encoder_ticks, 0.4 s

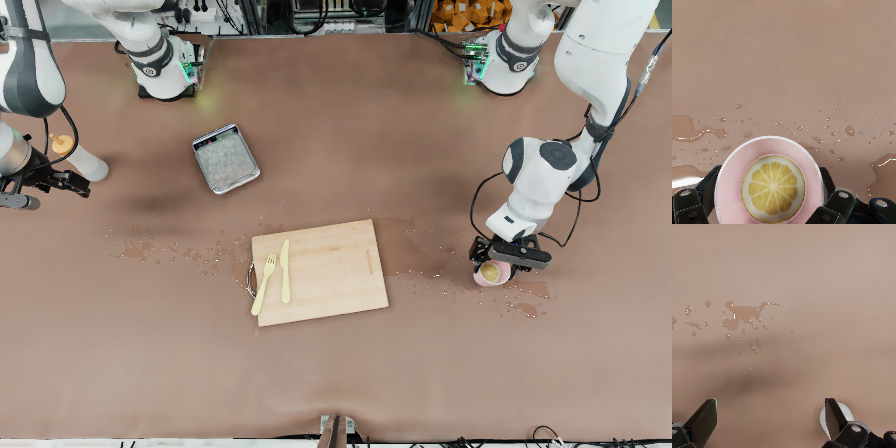R joints -3 -6 -5 -132 -2 125 2, 481 -599 230, -4 -3 -100, -12 -99 3, 85. L joints -12 27 -1 -129 -3 185 3, 636 389 65, 45 -10 -89, -21 -98 0, 75. Camera 861 26 1043, -34 -2 -94, 0 100 -2
2012,1979,1989,541,2020,3472,2065,85,1908,2360,2033,586,2013,4149,2080,75

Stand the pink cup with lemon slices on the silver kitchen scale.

2059,2031,2034,574,2055,3512,2050,85,1866,2306,2053,567,2010,4110,2068,35
